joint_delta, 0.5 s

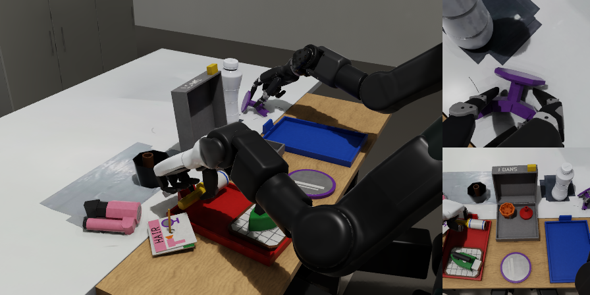R joints -55 -1 -42 35 -92 17 41, 639 -262 28, 45 33 -83, 70 -71 9, 41, tips 21 62 204, 17 124 203, 3 68 134, -20 76 137, -43 84 138. L joints -38 35 -20 6 47 5 -51, 509 234 32, 0 -29 -96, 99 -17 5, 18, tips 6 91 184, 9 133 180, 20 97 133, 42 104 129, 65 111 125. Camera 57 906 578, 45 -76 -48, -86 -51 1

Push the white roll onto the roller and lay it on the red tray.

R481508440531458466475498t500499500i500500500 L504497499509497491507514t500500500i500504501
